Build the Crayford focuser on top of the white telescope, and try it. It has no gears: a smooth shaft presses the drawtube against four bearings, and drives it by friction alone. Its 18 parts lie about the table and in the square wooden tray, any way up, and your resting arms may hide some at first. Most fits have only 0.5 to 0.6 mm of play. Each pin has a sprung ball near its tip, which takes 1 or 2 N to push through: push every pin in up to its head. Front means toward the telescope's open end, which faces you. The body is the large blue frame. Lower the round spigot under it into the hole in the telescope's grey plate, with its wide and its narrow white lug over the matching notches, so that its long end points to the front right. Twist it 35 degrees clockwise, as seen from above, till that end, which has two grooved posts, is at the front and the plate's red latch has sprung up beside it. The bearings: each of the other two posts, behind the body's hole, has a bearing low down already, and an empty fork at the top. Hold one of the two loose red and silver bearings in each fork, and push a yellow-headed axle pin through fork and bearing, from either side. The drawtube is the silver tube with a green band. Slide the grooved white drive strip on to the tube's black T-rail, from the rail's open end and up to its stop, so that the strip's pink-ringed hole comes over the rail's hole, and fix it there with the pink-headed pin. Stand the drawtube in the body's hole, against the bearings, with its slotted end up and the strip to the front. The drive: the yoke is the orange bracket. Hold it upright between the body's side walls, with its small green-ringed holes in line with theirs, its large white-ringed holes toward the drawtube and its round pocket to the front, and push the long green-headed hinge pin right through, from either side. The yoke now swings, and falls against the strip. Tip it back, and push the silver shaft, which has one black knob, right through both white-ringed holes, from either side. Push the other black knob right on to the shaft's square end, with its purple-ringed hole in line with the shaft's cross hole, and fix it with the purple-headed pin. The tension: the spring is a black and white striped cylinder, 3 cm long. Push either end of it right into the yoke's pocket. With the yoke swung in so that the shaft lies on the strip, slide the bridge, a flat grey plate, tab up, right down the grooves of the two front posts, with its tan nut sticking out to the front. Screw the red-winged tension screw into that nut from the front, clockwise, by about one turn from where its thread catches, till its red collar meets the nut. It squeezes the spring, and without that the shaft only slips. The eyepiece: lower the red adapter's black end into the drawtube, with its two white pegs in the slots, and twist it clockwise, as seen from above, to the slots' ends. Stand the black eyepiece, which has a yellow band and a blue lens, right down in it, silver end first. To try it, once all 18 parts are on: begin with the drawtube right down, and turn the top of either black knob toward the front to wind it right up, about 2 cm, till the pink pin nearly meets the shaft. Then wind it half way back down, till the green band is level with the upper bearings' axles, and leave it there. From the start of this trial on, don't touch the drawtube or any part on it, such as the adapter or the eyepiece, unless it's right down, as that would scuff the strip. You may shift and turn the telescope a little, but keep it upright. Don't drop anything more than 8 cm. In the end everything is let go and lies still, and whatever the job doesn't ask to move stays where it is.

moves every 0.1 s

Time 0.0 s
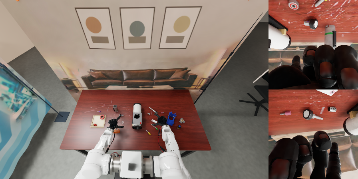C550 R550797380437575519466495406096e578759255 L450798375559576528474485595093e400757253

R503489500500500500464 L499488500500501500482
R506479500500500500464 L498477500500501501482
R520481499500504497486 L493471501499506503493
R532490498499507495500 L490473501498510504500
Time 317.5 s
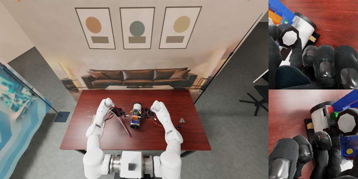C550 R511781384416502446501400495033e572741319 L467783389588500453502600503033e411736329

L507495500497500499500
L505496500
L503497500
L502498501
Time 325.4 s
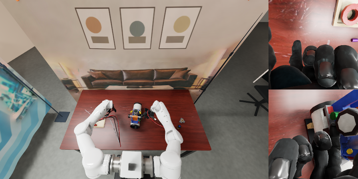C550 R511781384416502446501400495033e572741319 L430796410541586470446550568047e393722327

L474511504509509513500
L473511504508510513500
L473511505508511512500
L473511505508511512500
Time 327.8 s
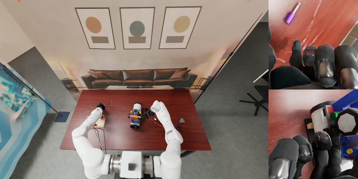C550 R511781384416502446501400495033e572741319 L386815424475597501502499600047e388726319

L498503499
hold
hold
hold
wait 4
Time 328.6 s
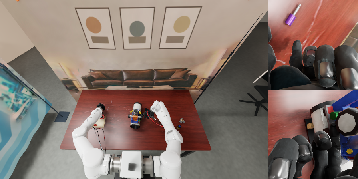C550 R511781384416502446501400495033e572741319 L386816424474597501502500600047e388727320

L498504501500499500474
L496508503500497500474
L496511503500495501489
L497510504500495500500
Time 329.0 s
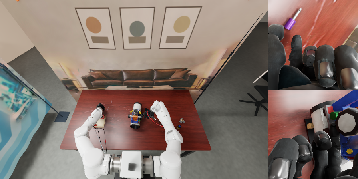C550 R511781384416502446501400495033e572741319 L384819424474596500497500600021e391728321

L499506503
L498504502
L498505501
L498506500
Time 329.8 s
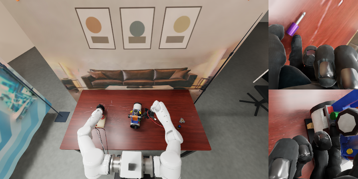C550 R511781384416502446501400495033e572741319 L383823425474597499496500600021e395731323

L500500500
L500500500
L500496501
L503496501
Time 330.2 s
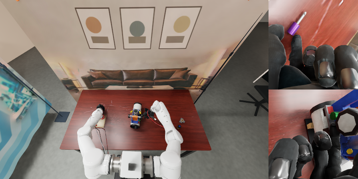C550 R511781384416502446501400495033e572741319 L384822425474597499496500600021e394731323

L501496502e498498499
L497498501
L498498501
L499498501
L499498501
L498500501501500500491
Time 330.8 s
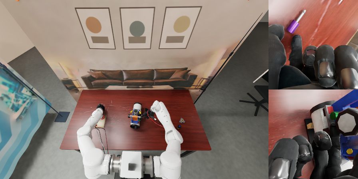C550 R511781384416502446501400495033e572741319 L384822425474597499496500600020e394731323

L497502501501500500491
L497504501
L499505501
L501504501
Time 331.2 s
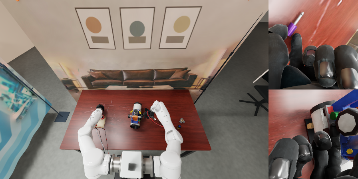C550 R511781384416502446501400495033e572741319 L382823425474597500496499600014e395732323

L501502500
L502501500
L502501500
L502501500
L502501500
hold
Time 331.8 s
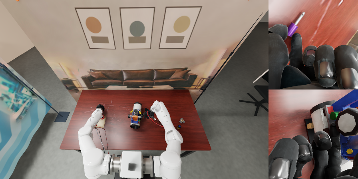C550 R511781384416502446501400495033e572741319 L383823425474597500496499600014e396732323

hold
hold
hold
L500500500500500500493
L500500500500500500493
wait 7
L500495500
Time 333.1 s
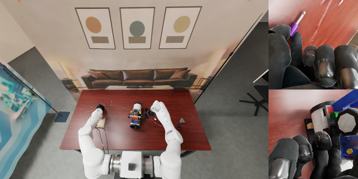C550 R511781384416502446501400495033e572741319 L383823425474597500496499600009e396732323

L500490501
L499486502
L498485502501500500500
L498491501
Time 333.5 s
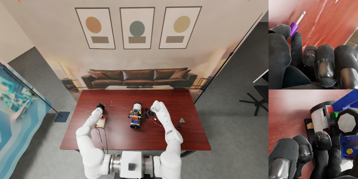C550 R511781384416502446501400495033e572741319 L384819426475597500496499600008e393730322

L497495501
L497498500
L498498501
L498498501
L498498501
hold
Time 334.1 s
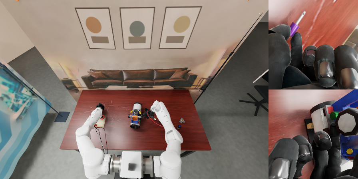C550 R511781384416502446501400495033e572741319 L383819426475597500496499600008e392729322

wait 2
L502492498502502497500
L504483497503504493500
L506473495504505489500
L508466493506506488500
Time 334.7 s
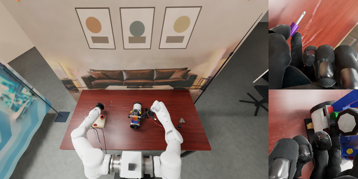C550 R511781384416502446501400495033e572741319 L386811425486599505502495600008e385725317

L512459491507507486500
L514457489507508485500
L516457488507508485500
L519458487507508484500
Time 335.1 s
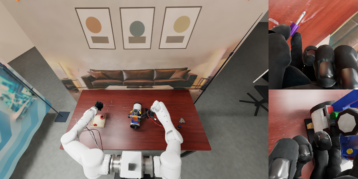C550 R511781384416502446501400495033e572741319 L394795421509598515511484598008e375719308

L523461484507508484500
L525464482506508485500
L529468480506508485500
L532469481507508485500
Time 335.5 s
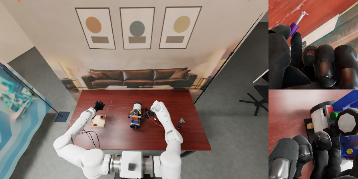C550 R511781384416502446501400495033e572741319 L405780414533592522517472594008e370714300

L531477481506507486500
L529482482504506488500
L525488483503505490500
L527488484504506489500
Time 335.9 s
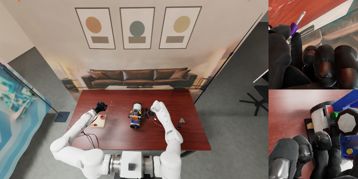C550 R511781384416502446501400495033e572741319 L416772408550583524519462591008e368712295

L530490483504506489500
L529492483504506490500
L530494483504506490500
L531497482504506489500
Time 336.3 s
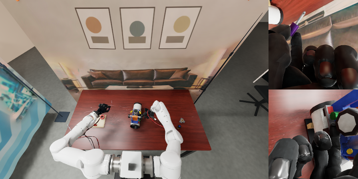C550 R511781384416502446501400495033e572741319 L427767402564573525520453586008e368713294

L531499482503505489500e502511497
L532501481503505489500e503514498
L534500481504506488500
L533502481503506489500
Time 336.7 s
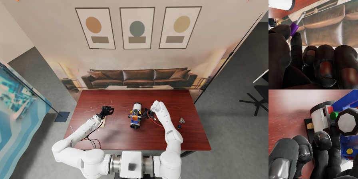C550 R511781384416502446501400495033e572741319 L439765395576561524519445581008e369718294

L534502482503506489500
L535503481503507489500
L534504482503506489500
L534504482503506489500
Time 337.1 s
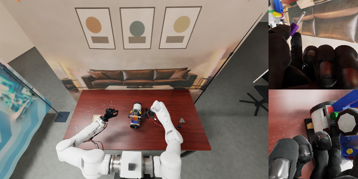C550 R511781384416502446501400495033e572741319 L451765388586547520516438577008e371723296

L535505481504506489500
L534505482503506489500
L534505483503506489500
L536504482504506488500
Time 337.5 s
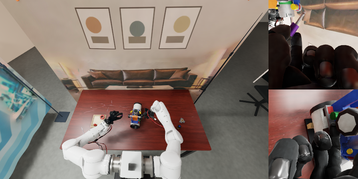C550 R511781384416502446501400495033e572741319 L463765381593532515512431571008e376731299

L535504483503506489500
L533506485503506490500
L528505488503505491500e520526502
L524506490502504492500e519524499
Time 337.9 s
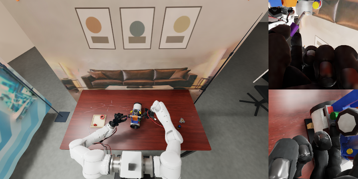C550 R511781384416502446501400495033e572741319 L475766376598520509509426567008e383740301

L519503493501502493500
L513503495500501496500
L510504499500501497500
L508506501
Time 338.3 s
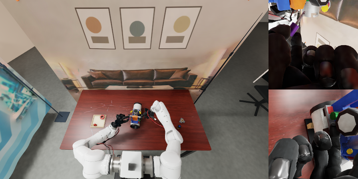C550 R511781384416502446501400495033e572741319 L479767375599515508506425566008e388744301

L509506502e511512498
L508505501501501499500e511512497
L506505502
L506506502500500498500
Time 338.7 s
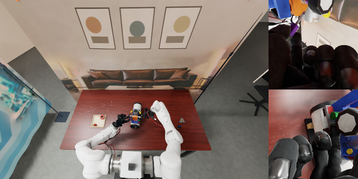C550 R511781384416502446501400495033e572741319 L481769375599514507506425565008e391748301

L506504501
L505502500
L503500499e504505497
Le503504497
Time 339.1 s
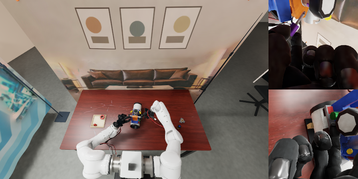C550 R511781384416502446501400495033e572741319 L482770376599513507505424565008e393749301

hold
hold
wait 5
L500502503499501499500
L499504505499502498500
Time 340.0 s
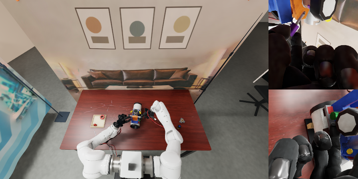C550 R511781384416502446501400495033e572741319 L483771376599512506505425566008e394750301

L499504506499502498500
L500502504
L501501502
Le502503497
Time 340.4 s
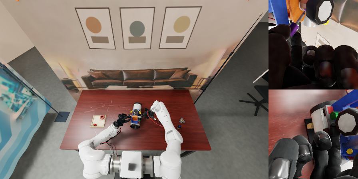C550 R511781384416502446501400495033e572741319 L483772377599511504505426567008e396751302

hold
hold
hold
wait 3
L499499501
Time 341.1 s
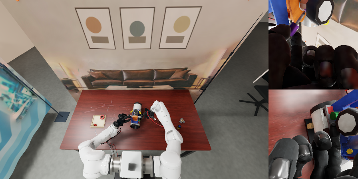C550 R511781384416502446501400495033e572741319 L483772377599510504505426567008e396751302

L498499501501500501500
hold
L498499501
hold
hold
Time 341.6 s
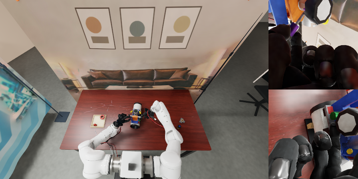C550 R511781384416502446501400495033e572741319 L482772377599511504506425566008e396751302

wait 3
L500501501
L501502502500499499500
L501503502
L502503502
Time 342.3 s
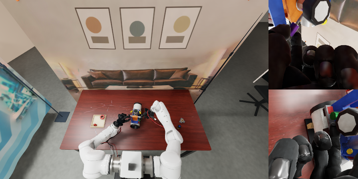C550 R511781384416502446501400495033e572741319 L482772378599511505505425566008e397752302

L501503502
L502503503e507507496
L502503503e508508495
L501503503
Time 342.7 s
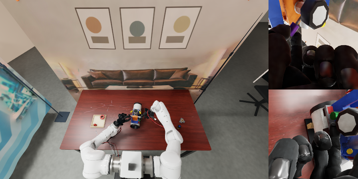C550 R511781384416502446501400495033e572741319 L483773379599511505505425566008e399753301

L500502502
hold
hold
hold
L501503502
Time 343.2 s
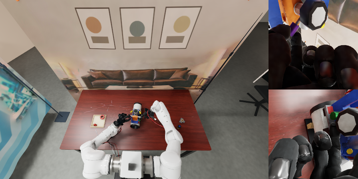C550 R511781384416502446501400495033e572741319 L483773380599511505504425566008e400754301

L501504505
L501505506
L501506506
L501504504
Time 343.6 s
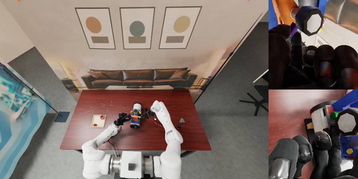C550 R511781384416502446501400495033e572741319 L483775381599510505504425566008e402755303

L501504504e508505498
L501504505e509506498
L500504505
L500503502
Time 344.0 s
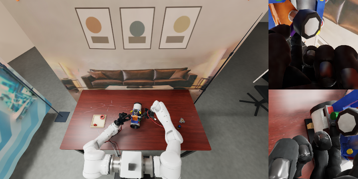C550 R511781384416502446501400495033e572741319 L483776383599510505504425566008e405756303

L500502501
L500502501
L500502501
L500502501
L500503501
L500503501
L500502501
L500502501
L500503501
L500503501
L500502501
L500502501
L500503501500500502517
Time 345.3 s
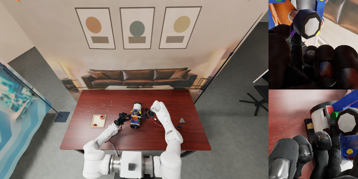C550 R511781384416502446501400495032e572741319 L483776383599510505504425566009e405756303

L500503501500500502517
L500502500500500501509
hold
hold
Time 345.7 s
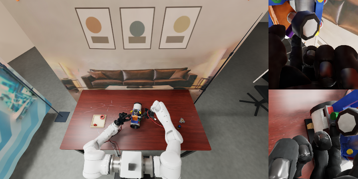C550 R511781384416502446501400495032e572741319 L483777383599511505505425566019e405756303

hold
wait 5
R500500500500500500521
R500500500500500500521
R500500500500500500511
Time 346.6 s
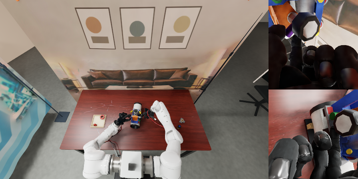C550 R511780384416502446501400495046e572741319 L483777383599511505505425566019e405756303

hold
hold
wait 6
Le507508490
Le516516481
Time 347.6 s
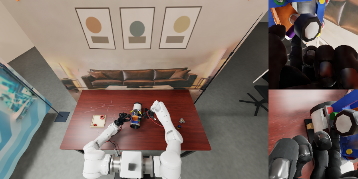C550 R511780384416502446501400495047e572741319 L483777382599513504507424565019e406758301

L499498503e524520477
Le528519478
L499502500e529517479
L500507497497500500500
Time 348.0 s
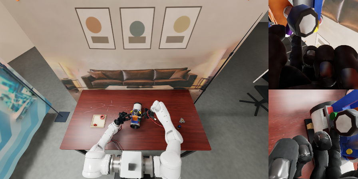C550 R511780384416502446501400495047e572741319 L483774384599510505504423564019e413763296

L500509496497500501500
L500508496
L499504498
L498502500
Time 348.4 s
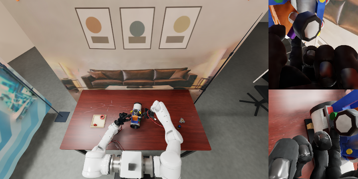C550 R511780384416502446501400495047e572741319 L484776383599511505505425566019e415764293

L497501501
L498501501
hold
hold
